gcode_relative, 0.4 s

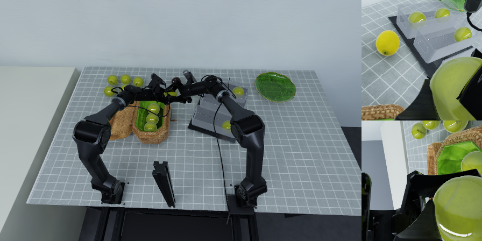R 418 53 210, 15 84 -52, -10 -51 -86, 62. L 420 48 201, 39 -76 -52, -77 -58 27, 61. Camera -166 -21 934, 52 2 -86, 3 -100 -1

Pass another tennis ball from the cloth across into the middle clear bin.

T1 G91 G1 X0.0 Y-0.3 Z-0.1 A0.0 B-0.1 C-0.2 S30.4
T2 G91 G1 X0.3 Y0.4 Z1.1 A0.1 B0.1 C0.3 S91.8
